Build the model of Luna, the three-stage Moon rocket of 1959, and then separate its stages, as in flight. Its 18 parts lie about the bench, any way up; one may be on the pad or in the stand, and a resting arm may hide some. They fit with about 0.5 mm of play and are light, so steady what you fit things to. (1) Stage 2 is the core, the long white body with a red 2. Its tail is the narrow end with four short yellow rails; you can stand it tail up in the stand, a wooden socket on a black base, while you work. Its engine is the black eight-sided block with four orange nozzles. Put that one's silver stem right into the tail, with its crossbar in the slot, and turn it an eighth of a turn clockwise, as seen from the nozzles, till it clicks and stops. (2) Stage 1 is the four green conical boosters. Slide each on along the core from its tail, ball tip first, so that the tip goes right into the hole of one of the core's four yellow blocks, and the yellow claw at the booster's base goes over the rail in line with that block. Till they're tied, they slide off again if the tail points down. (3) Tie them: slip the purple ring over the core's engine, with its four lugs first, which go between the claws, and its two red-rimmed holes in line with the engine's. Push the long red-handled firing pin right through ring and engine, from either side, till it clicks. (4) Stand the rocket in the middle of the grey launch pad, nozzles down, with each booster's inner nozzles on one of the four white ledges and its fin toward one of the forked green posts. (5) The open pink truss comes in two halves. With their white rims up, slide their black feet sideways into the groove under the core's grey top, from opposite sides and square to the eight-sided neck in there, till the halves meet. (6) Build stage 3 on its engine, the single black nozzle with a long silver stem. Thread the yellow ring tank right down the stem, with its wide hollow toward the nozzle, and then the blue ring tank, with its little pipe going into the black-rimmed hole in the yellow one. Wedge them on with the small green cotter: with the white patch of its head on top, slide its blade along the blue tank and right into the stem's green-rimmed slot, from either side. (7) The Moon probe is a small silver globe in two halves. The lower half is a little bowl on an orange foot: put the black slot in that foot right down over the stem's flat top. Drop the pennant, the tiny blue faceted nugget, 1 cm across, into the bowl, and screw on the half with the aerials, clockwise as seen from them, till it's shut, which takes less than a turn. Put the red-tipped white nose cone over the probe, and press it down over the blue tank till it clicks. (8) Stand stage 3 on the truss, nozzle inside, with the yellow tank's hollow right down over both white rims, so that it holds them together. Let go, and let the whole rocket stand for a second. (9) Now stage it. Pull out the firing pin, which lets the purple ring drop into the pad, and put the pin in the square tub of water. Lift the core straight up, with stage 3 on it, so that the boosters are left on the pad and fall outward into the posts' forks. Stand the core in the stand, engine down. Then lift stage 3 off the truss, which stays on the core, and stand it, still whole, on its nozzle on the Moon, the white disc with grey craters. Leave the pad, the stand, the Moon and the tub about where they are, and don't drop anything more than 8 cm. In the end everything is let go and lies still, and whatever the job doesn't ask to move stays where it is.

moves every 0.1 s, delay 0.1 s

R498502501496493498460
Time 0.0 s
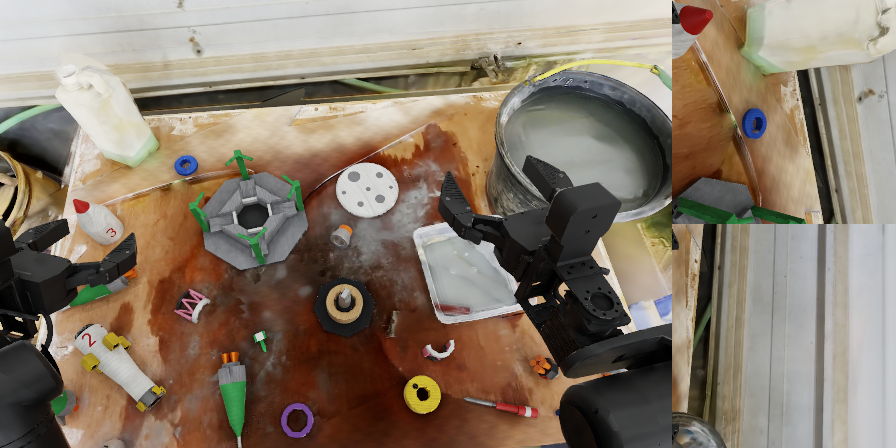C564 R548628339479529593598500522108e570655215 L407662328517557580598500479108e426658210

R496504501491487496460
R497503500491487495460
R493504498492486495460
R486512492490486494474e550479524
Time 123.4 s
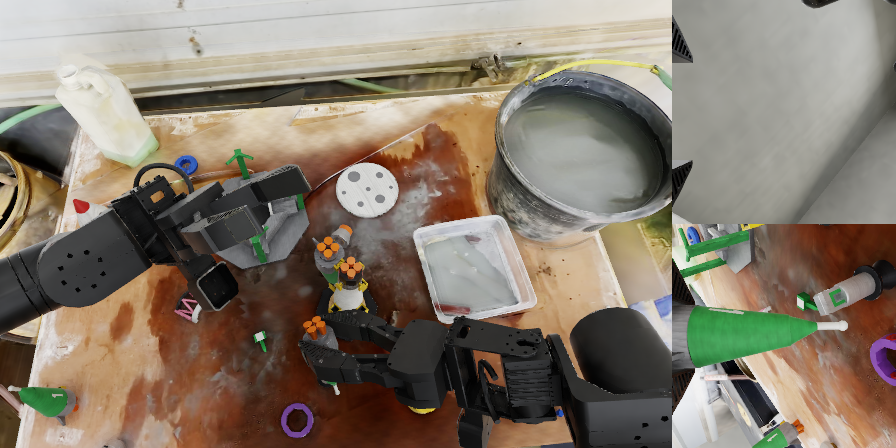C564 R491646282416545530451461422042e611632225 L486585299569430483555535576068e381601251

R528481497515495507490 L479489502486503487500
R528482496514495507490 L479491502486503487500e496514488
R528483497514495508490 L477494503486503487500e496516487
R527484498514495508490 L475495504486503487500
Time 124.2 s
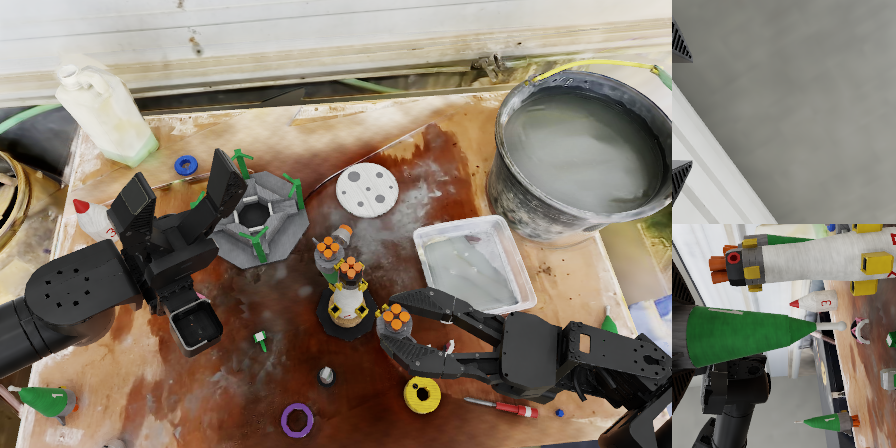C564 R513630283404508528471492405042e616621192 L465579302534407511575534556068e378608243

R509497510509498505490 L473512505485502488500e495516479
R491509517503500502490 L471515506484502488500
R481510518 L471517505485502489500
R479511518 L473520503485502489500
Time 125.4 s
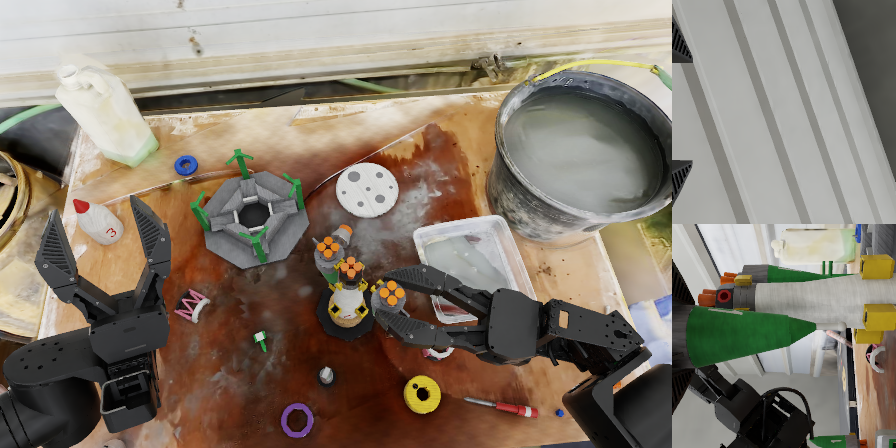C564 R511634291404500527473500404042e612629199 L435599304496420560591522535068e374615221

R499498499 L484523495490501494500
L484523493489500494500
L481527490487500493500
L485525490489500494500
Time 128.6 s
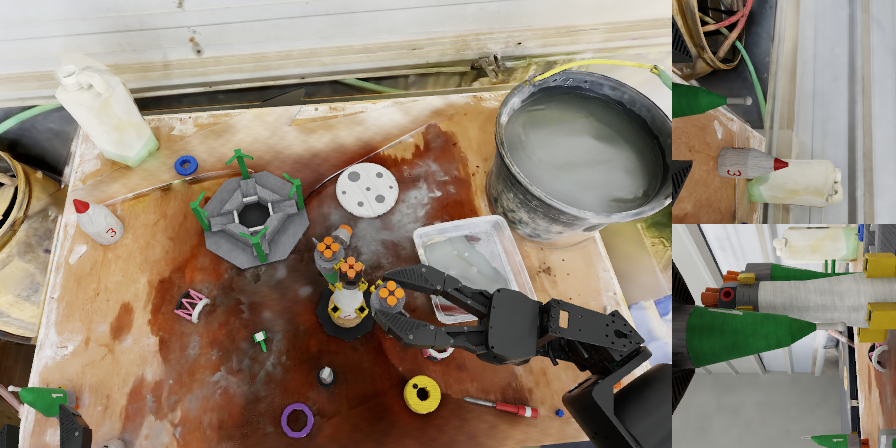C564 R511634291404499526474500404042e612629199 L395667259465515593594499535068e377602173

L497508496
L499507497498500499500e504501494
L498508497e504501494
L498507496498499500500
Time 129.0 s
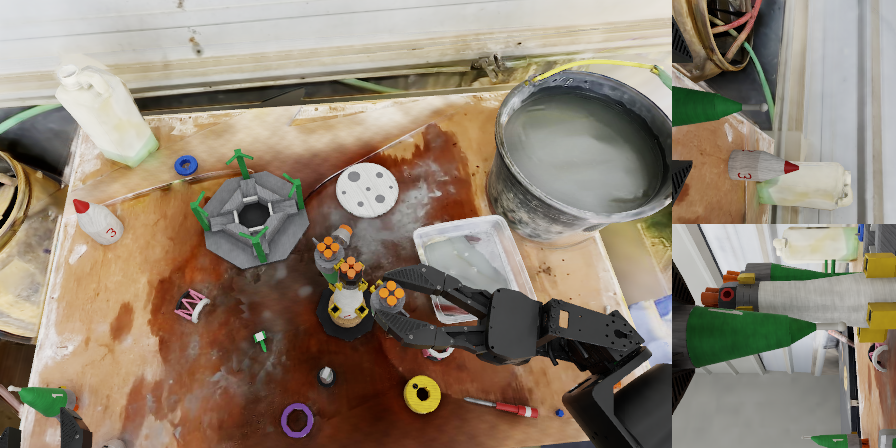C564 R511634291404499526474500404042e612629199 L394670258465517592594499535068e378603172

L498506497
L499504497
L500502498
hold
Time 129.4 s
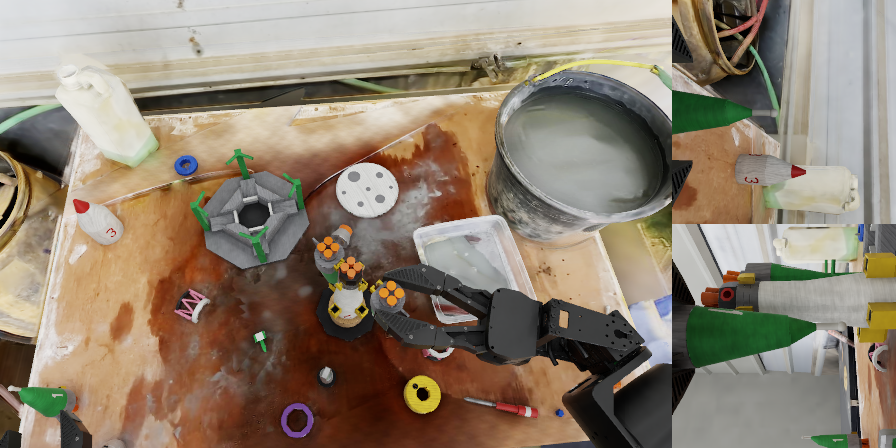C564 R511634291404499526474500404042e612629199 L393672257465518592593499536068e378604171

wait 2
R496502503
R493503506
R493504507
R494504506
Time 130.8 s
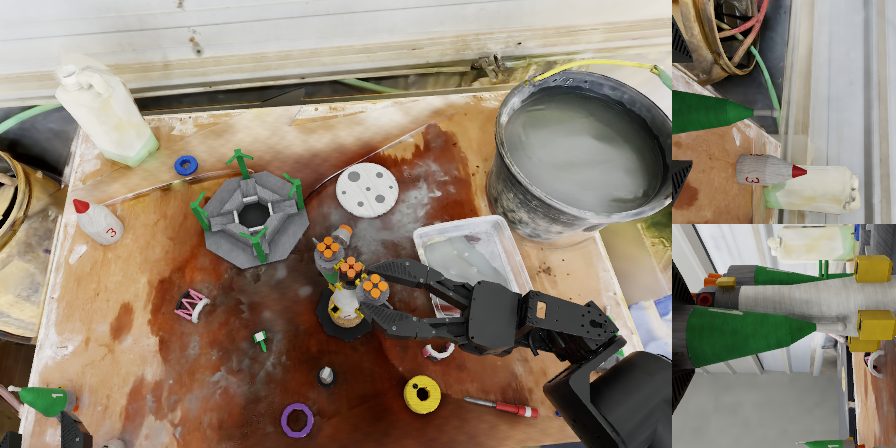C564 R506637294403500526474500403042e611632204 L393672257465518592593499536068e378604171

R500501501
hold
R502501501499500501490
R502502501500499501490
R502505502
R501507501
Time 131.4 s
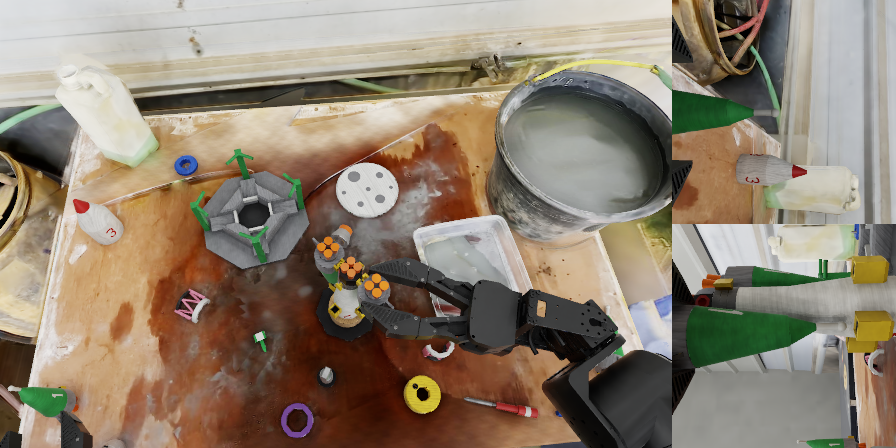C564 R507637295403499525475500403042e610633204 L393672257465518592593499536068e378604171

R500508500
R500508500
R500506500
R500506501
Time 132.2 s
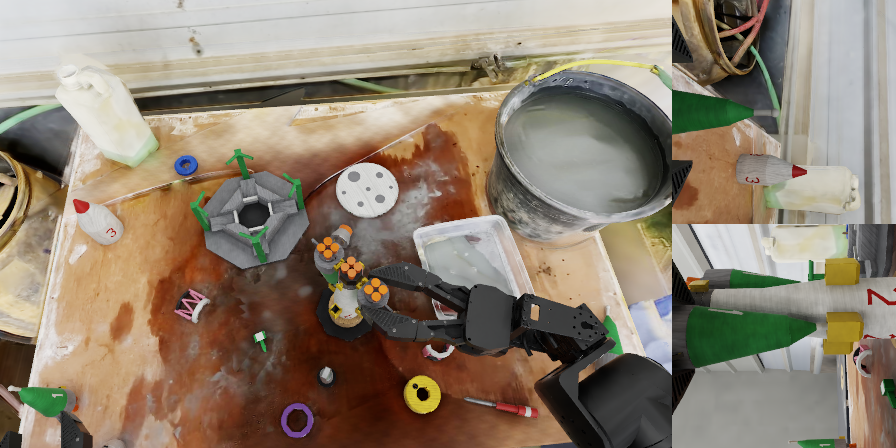C564 R507642295403499525475500403042e609634203 L393672257465518592593499536068e378604171

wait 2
R500503500
R500505500
R500503500499500500518
R500501500499500500518
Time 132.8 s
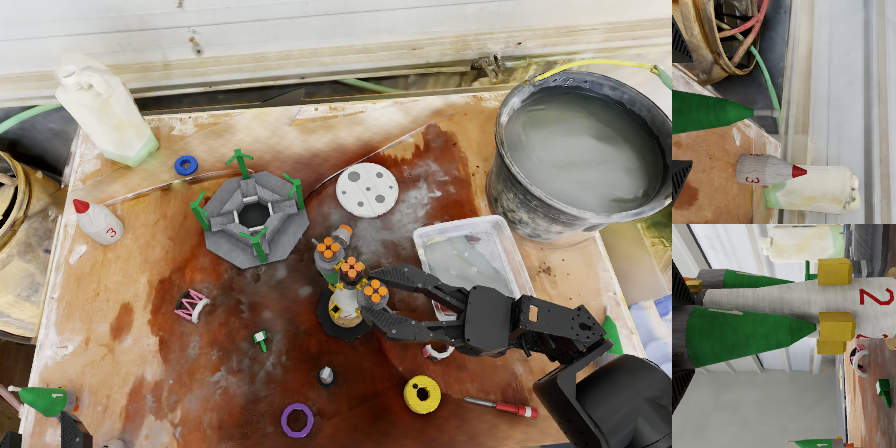C564 R507643295403499525475500403042e608635203 L393672257465518592593499536068e378604171

R500500500500500500515
R500499500500500500507
hold
hold
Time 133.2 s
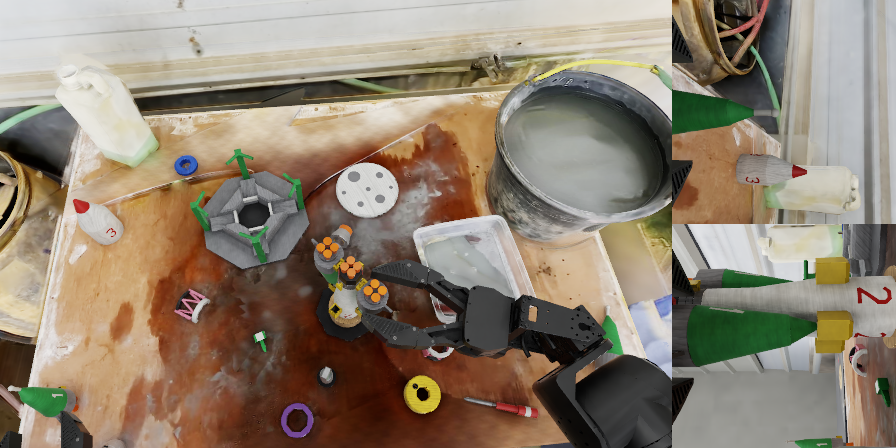C564 R507644295403499525475499403057e609634203 L393672257465518592593499536068e378604171

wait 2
R508495498
R516489496
R520487494
R520487493
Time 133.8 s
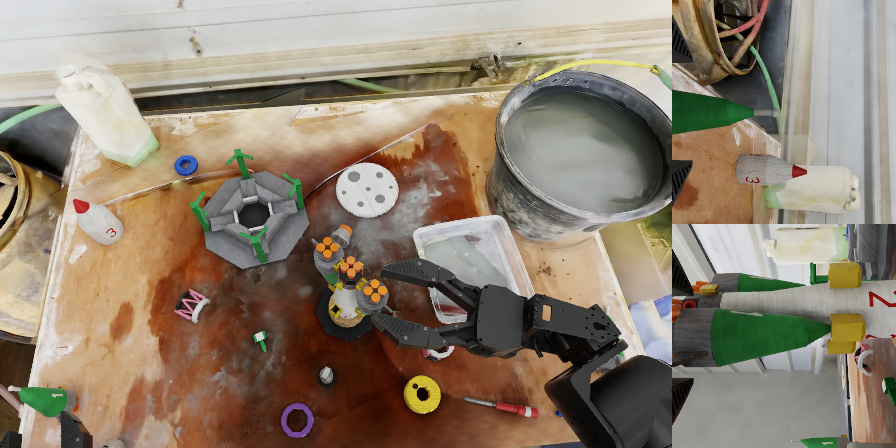C564 R511640294403498525475499403058e610632202 L393672257465518592593499536068e378604171

R519488493
R519488494
R512494496
R504499498
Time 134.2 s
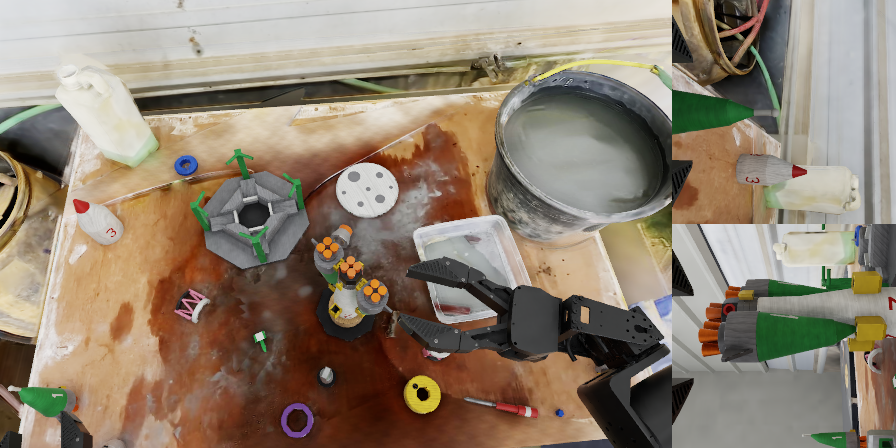C564 R518635292403499525475499403058e614628198 L393672257465518592593499536068e378604171

hold
hold
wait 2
L498506507
L496512513499499500500
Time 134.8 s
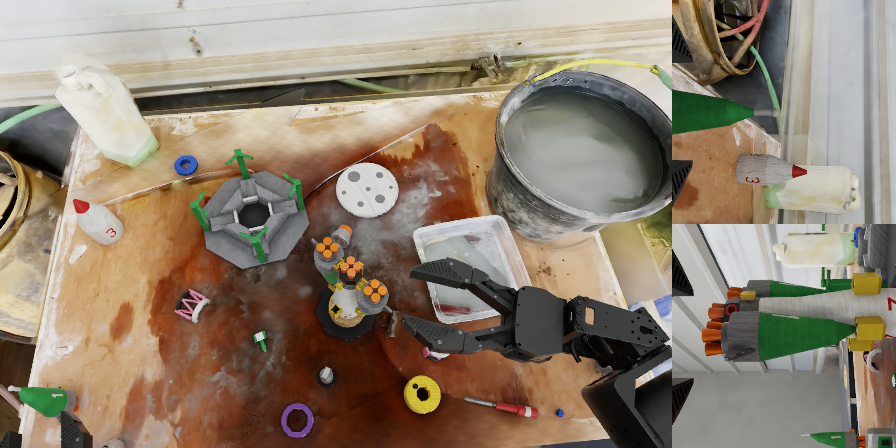C564 R519635292403499525475499403058e614627197 L393672257465519592593499536068e378604171

L495511515
L498505510
L497505508
L497506508
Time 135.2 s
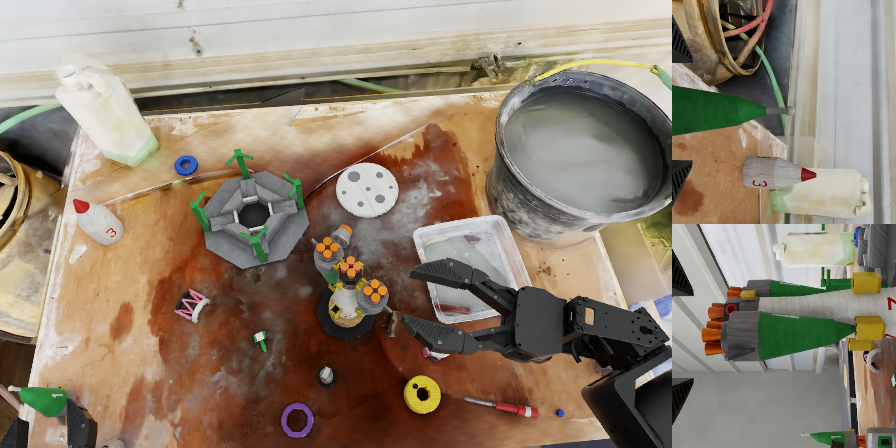C564 R519635292403499525475499403058e614627197 L392676261464520591593500537068e379607172

L497506507
L498505506
L497504506
L497504506
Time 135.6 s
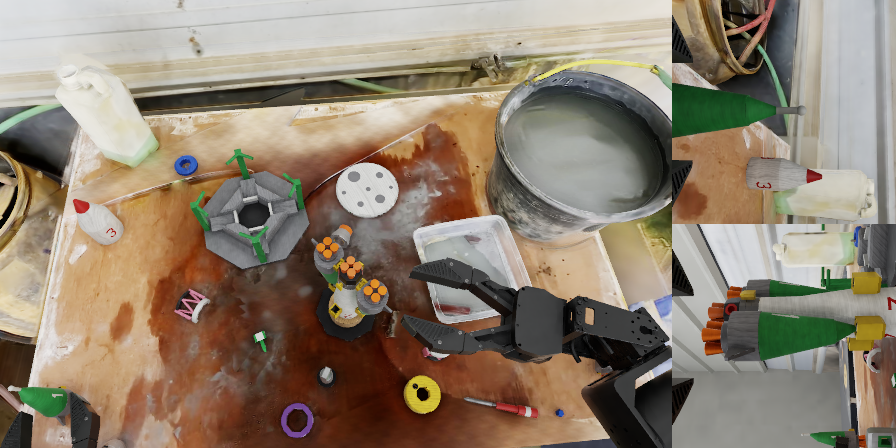C564 R519635292403499525475499403058e614627197 L391679264464520591593500537068e379609173

L498503505
L498502504
L498502504
L499501503500499500460
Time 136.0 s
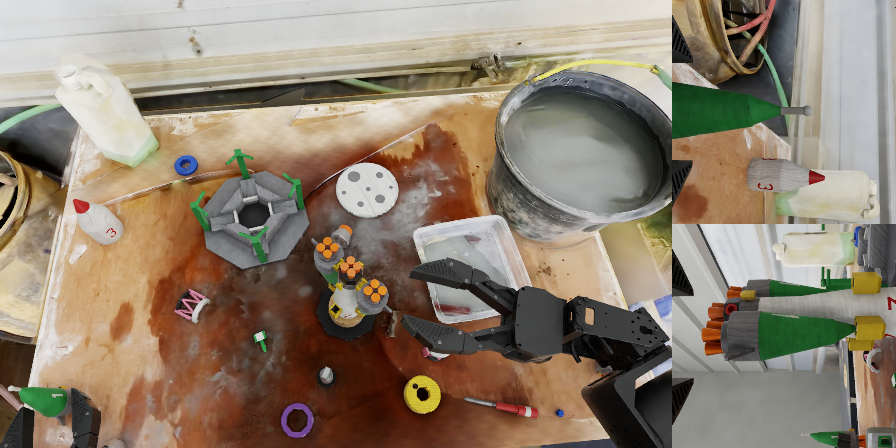C564 R519635292403499525475499403058e614627197 L390680265464519591593500537068e379611173

L499500501500499500460
L499499501500499500460
L499499501500500500460
L499499501500500500460
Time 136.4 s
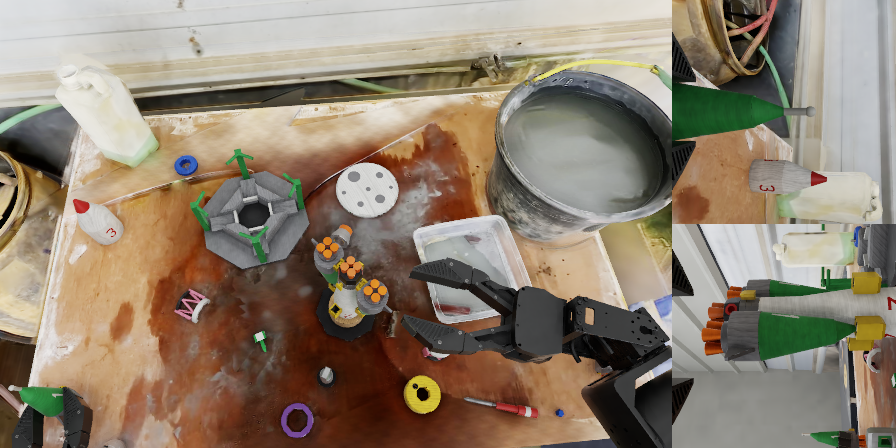C564 R519635292403499525475499403058e614627197 L390680265463520591593500537042e379611173

L499499501500500500460
L499500501500500500460
L500500501
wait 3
L501487501
L501474501
L511475511502505501490
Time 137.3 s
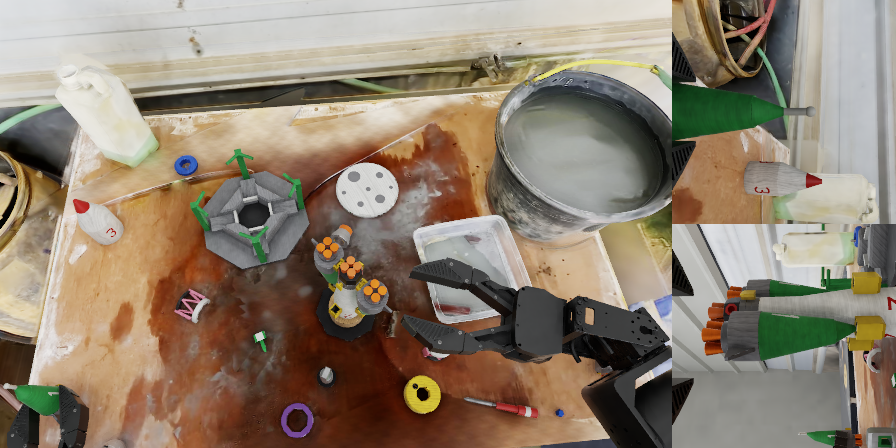C564 R519635292403499525475499403058e614627197 L390677266463520591593500538042e378609175

L520481519504508502490
L519485521504507502490e498500505
L519485522505508503490
L521485524505509504490
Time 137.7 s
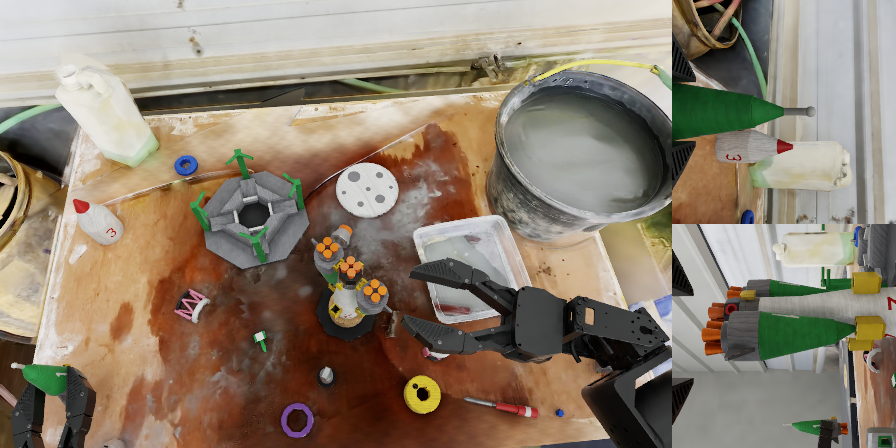C564 R519635292403499525475499403058e614627197 L397669273472515595596501528042e375605179

L523485526506509504490
L516489518504506502490
L515490516504506503490
L521488519504508505490
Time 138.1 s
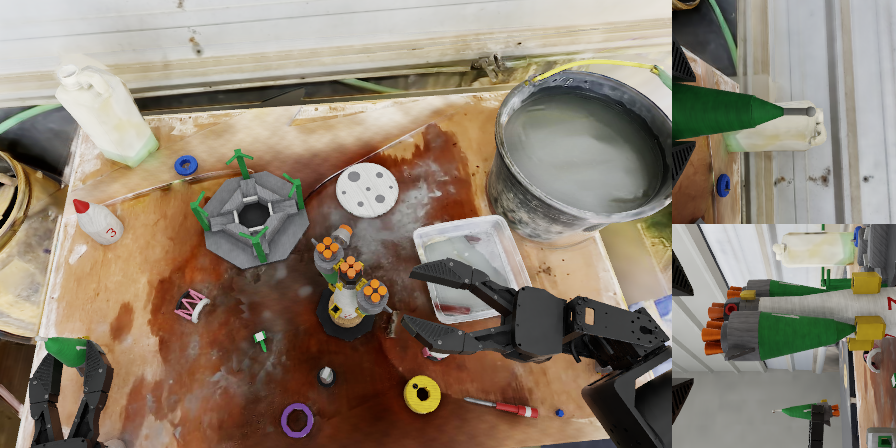C564 R519635292403499525475499403058e614627197 L404664282482507598598505518042e374607182

L524484523505509505490
L517489516504507503490
L517489515504507504490e501505502
L522488518504508506490e501505504
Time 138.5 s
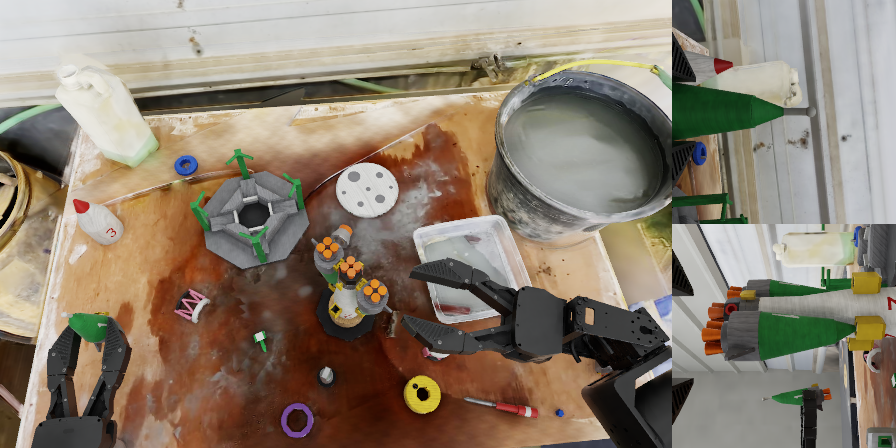C564 R519635292403499525475499403058e614627197 L412659290493501600599510506042e373608186

L523483521506509506490
L526483521506510507490
L527485521505510509490
L523486517505508508490
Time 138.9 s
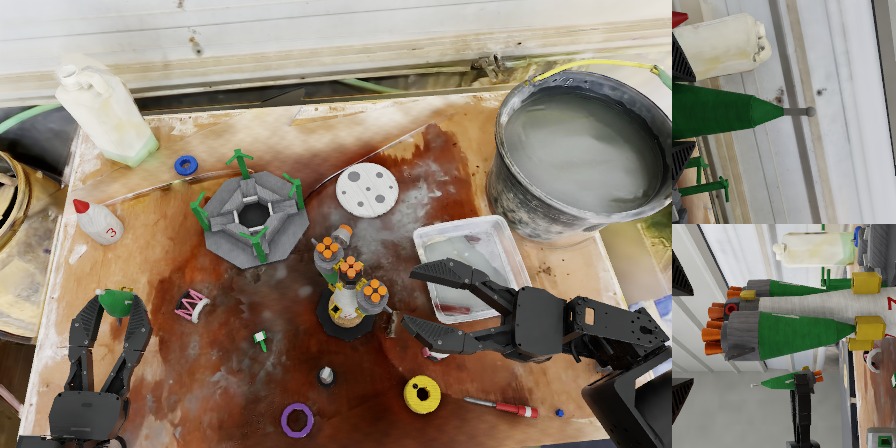C564 R519635292403499525475499403058e614627197 L422654298507495600598521494042e372609189

L524486517505509509490
L527487518505510511490
L520489514504507508490
L520491512504507509490
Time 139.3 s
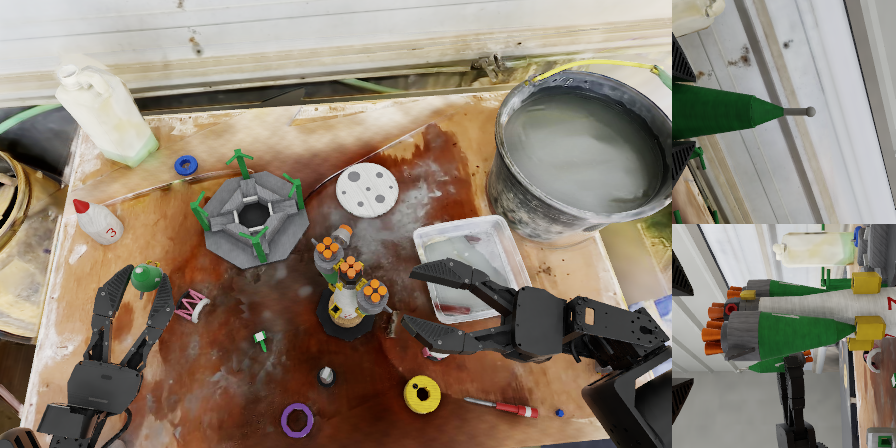C564 R519635292403499525475499403058e614627197 L432649305521491597592535483042e371609194

L526492514504510513490
L526491516505510515490
L525493515505509516490e500501508
L522498513504508517490
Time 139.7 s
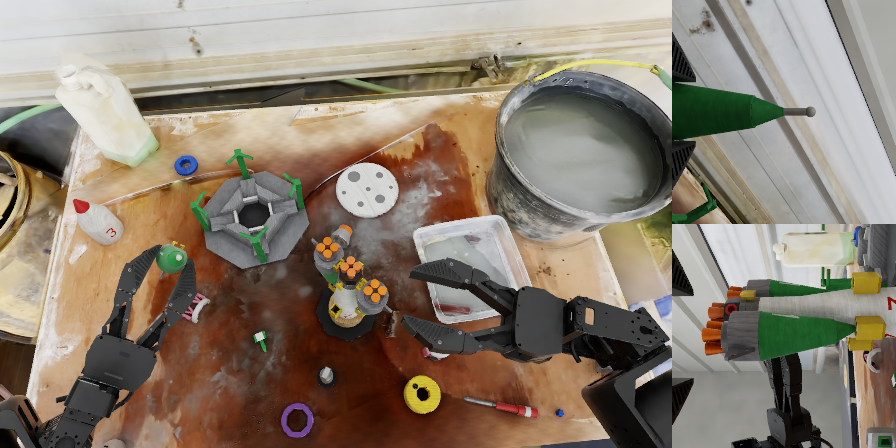C564 R519635292403499525475499403058e614627197 L442647311536492593580553473042e370609198

L518498513504506517490
L515501511504506518490
L514503509504505518490
L510505509504504518490
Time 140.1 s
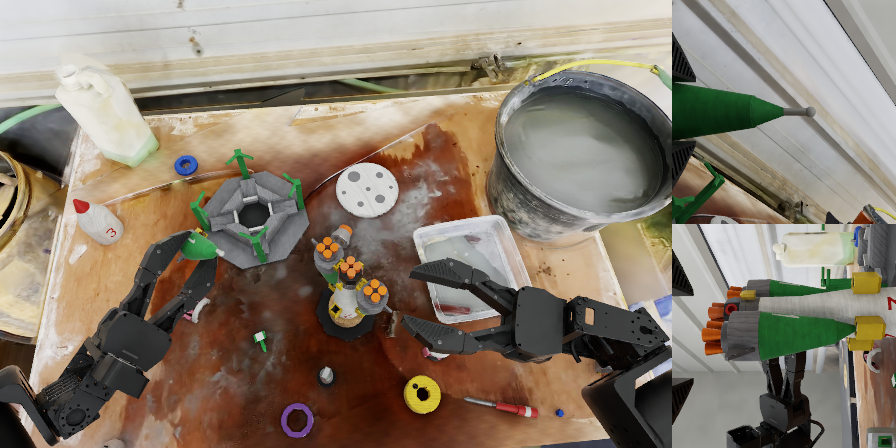C564 R519635292403499525475499403058e614627197 L449648316546500589561573469042e370608202

L509506508504504517490
L506502508504502518490
L504498508504501518490
L503493506504502518490
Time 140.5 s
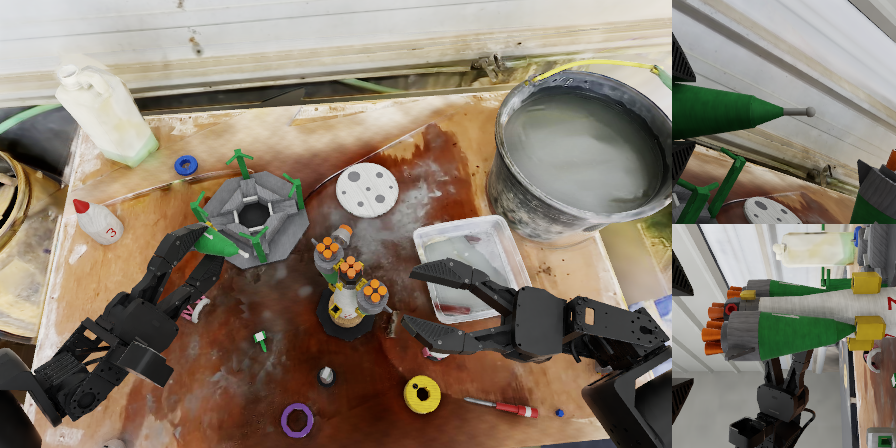C564 R519635292403499525475499403058e614627197 L452651319549509587537588470042e369606205

L500491507505501518490
L499489506506501518490
L499490505505501518490
L498491505506500518490
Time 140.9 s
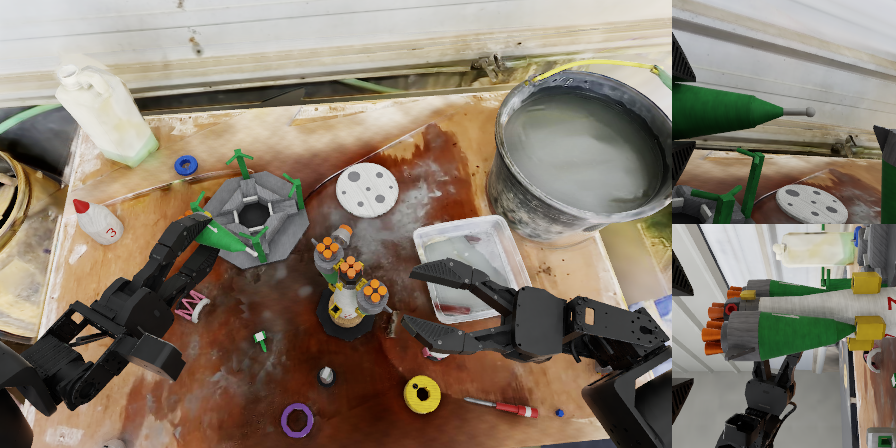C564 R519635292403499525475499403058e614627197 L451648322546518587511596475042e367599209

L497490504507500517490
L497492503507500517490
L497492503508500517490e501504498
L498493501508500516490
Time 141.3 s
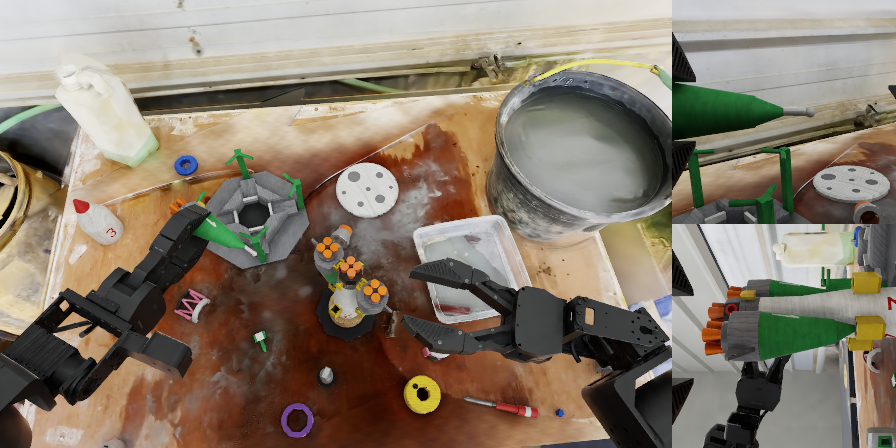C564 R519635292403499525475499403058e614627197 L450645324541521589484597484042e367596210

L498494500508500516490
L499494499509500515490
L500494499509500515490
L502495497510501515490
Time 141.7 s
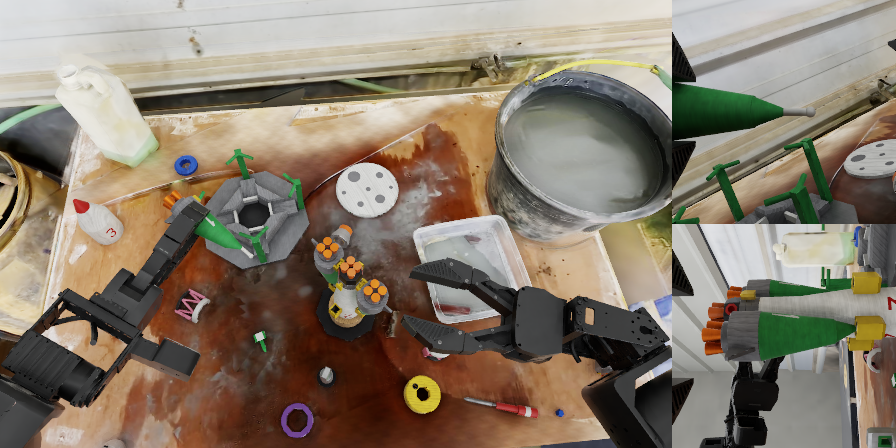C564 R519635292403499525475499403058e614627197 L449642324536520591459591496042e367600209

L504494496511502514490
L506496494510502514490
L507496494511502514490
L510496492511503513490
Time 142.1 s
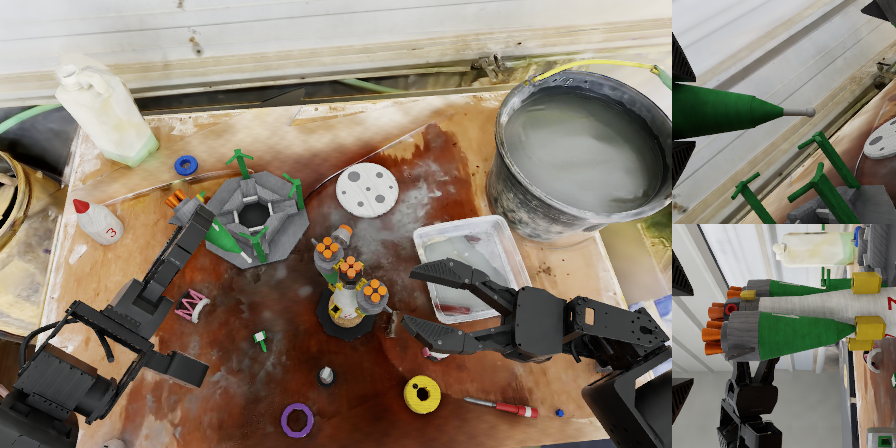C564 R519635292403499525475499403058e614627197 L451639322535513593439579511042e368604207

L512498490511504513490
L515497487512505513490
L516498485512504512490
L518499482512505511490
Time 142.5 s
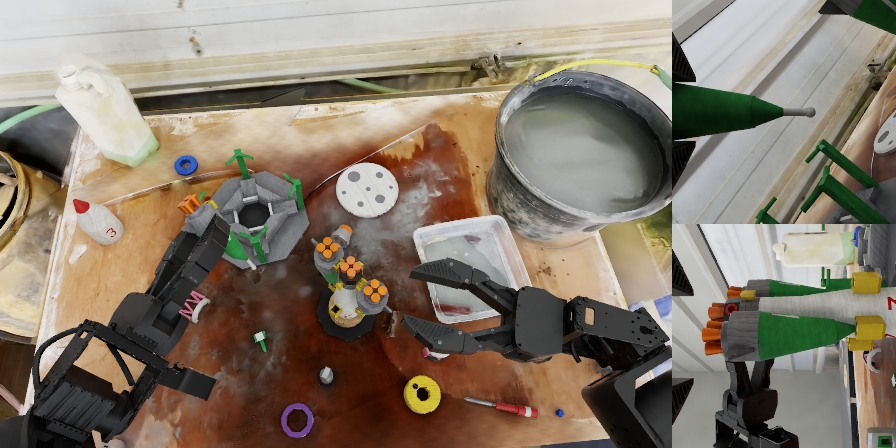C564 R519635292403499525475499403058e614627197 L457636318539504592426561529042e369608206

L520499481512506511490
L522499478512506511490
L523499476512506510490
L523499474512507509490
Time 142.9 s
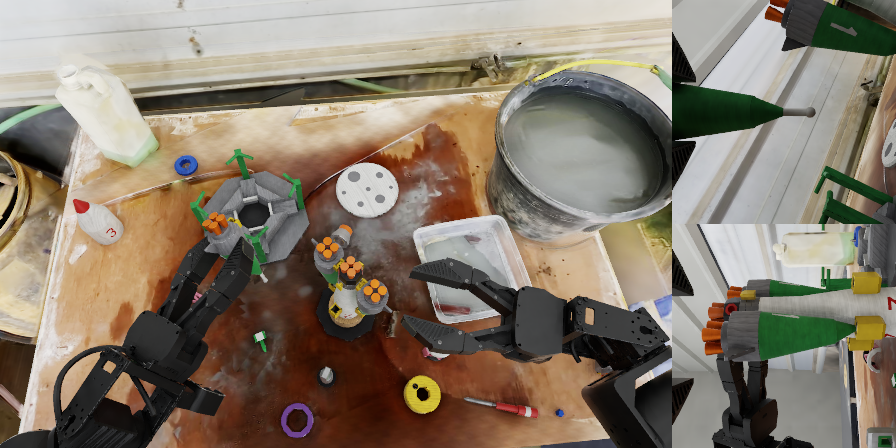C564 R519635292403499525475499403058e614627197 L466634309547494588420540546042e371612203

L523499474512507509490
L516501482507505506490
L515501482506505504490
L520498475510507506490
